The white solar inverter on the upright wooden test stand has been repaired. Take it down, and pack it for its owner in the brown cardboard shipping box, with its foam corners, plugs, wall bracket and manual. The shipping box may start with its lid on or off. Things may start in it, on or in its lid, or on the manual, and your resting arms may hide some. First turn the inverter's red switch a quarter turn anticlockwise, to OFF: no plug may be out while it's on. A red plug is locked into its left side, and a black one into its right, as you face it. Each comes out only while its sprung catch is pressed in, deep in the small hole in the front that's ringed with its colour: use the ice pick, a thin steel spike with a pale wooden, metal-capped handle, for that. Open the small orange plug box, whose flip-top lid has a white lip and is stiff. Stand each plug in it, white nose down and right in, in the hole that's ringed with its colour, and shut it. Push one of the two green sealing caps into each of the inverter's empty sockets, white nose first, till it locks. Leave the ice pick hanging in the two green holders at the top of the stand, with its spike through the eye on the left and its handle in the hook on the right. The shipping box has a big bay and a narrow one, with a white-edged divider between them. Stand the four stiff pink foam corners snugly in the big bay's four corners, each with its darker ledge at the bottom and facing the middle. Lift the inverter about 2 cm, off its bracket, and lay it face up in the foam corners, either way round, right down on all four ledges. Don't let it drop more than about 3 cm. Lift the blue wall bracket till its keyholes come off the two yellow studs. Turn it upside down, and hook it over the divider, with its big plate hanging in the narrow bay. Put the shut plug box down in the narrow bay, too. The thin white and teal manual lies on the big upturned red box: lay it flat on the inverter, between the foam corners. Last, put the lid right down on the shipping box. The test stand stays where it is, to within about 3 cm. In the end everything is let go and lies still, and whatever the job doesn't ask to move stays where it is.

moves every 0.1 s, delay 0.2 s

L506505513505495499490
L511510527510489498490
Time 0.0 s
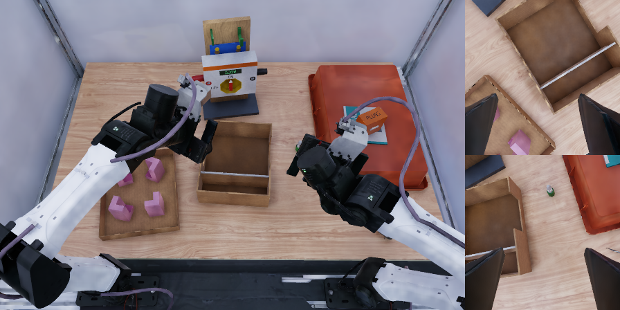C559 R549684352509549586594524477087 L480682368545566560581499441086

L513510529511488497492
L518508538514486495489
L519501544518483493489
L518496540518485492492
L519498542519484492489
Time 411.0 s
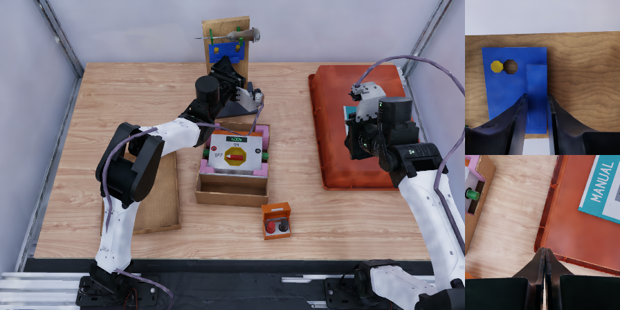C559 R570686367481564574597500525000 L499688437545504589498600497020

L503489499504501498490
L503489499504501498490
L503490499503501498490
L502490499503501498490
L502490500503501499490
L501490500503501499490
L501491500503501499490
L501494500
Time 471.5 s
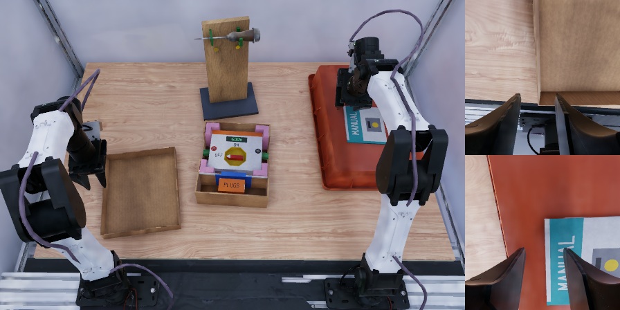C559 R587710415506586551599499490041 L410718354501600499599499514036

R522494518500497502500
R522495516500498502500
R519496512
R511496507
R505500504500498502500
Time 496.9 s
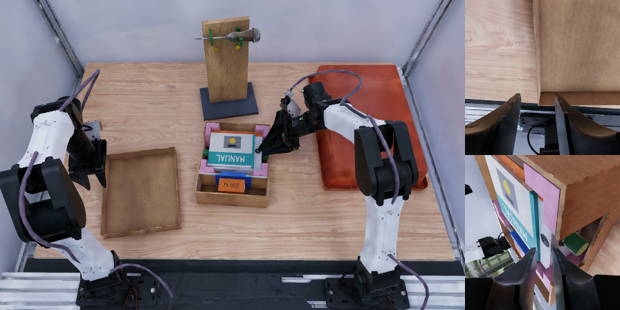C559 R521721383418557505557582496017 L410718354501600499599499514036

R507494499500502496500
R505493500501502498500
R502495500
R501498501
hold
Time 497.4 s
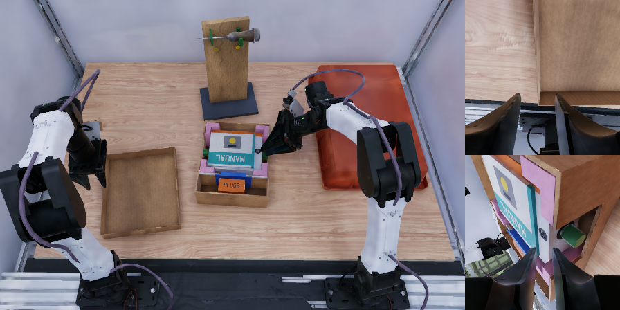C559 R523720383420559506559581496017 L410718354501600499599499514036

R499504500
R499503500
R499503500
R499503500
R499502501
R499502501
R499501502
R499501501
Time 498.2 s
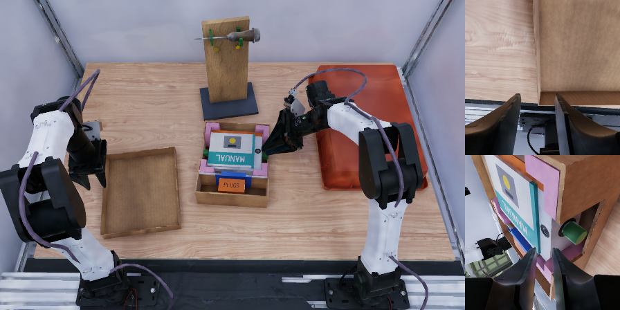C559 R523720382420559506559580495017 L410718354501600499599499514036

R506488501 L499510500
R513475500 L499519500
R518463499 L499527500
R515461500 L499524501
R508465499503498501500 L498526504
R501474496503497501500 L498526504
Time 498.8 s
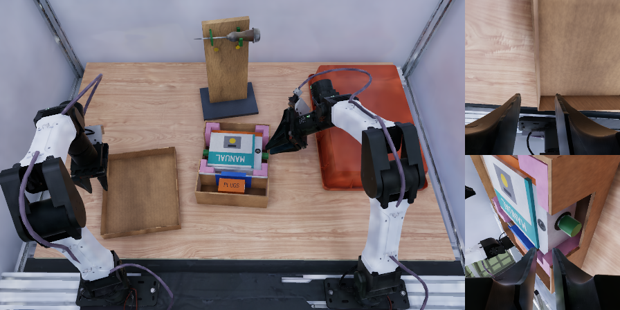C559 R528717383421561507560580491017 L410723354501600498599499514036

R499481495503496501500 L498528503
R498483497503497501500 L499522502
R498483498504497502500 L498519503501500501492
R498483500504498502500 L498516503501500501492
R498486499503498502500 L499515502501500501494
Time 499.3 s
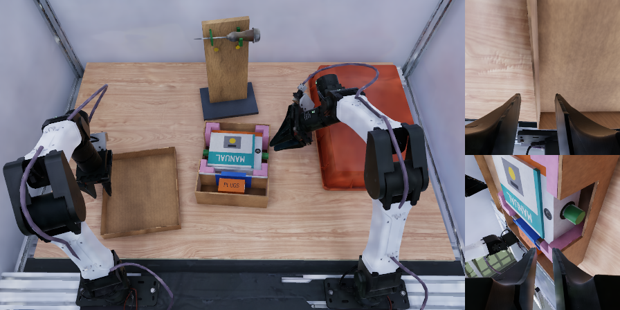C559 R529713382421561506561579492017 L410731354501600498599499514034

R498491500 L499512501
R498498499 L500511500500500500495
R499502499 L500511500500500500495
R500504499 L500514499
R500504500 L500515498
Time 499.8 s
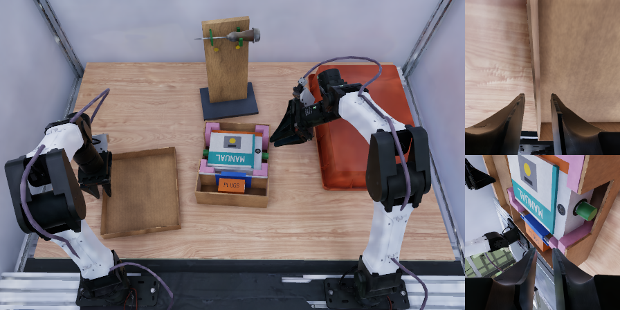C559 R528709383420559507559581496017 L410734355500600500599500514024

R500504500 L500512499
R500504500 L500508499499500500475
R500504500 L500505499499500500475
R500504500 L500504499499500500485
R500504500 L500504498
